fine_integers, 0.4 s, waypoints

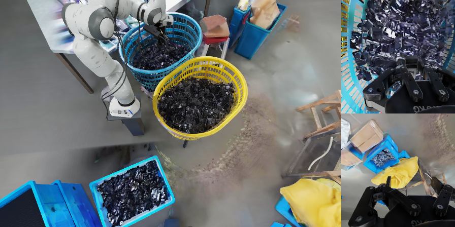R 320 -617 974, 45 -11 -88, 28 96 2, 88. L 363 750 802, -1 0 -100, -47 88 0, 30. Camera 71 -149 1688, 15 37 -92, 93 -38 0
31996,-61675,97366,3831,26292,-604,8759,36300,74985,80224,7620,-30415,-5,2986

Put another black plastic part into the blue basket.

31996,-61674,97366,3830,26293,-604,8760,37038,77352,70041,8109,-30355,-40,39
